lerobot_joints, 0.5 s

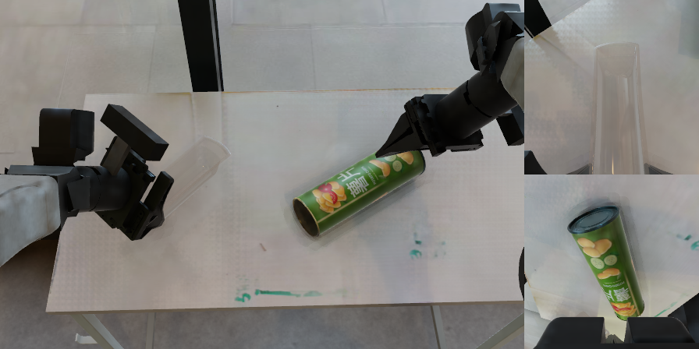R joints -3 133 122 -76 -25 71, 455 -162 146, 8 42 -90, -95 -25 -20, 0. L joints -2 110 65 -13 26 33, 420 179 48, 46 -46 -76, -69 -73 2, 54. Camera 42 8 763, 52 -1 -85, -1 -100 0
{"right_j1.pos": -2.7, "right_j2.pos": 132.6, "right_j3.pos": 122.0, "right_j4.pos": -75.6, "right_j5.pos": -25.0, "right_j6.pos": 71.3, "right_grip.pos": 0, "left_j1.pos": -2.5, "left_j2.pos": 109.6, "left_j3.pos": 65.4, "left_j4.pos": -13.1, "left_j5.pos": 25.9, "left_j6.pos": 32.8, "left_grip.pos": 73}

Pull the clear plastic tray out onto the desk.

{"right_j1.pos": 0.8, "right_j2.pos": 130.0, "right_j3.pos": 119.6, "right_j4.pos": -73.1, "right_j5.pos": -17.4, "right_j6.pos": 72.6, "right_grip.pos": 74, "left_j1.pos": -2.5, "left_j2.pos": 110.9, "left_j3.pos": 64.9, "left_j4.pos": -10.9, "left_j5.pos": 25.8, "left_j6.pos": 32.6, "left_grip.pos": 65}
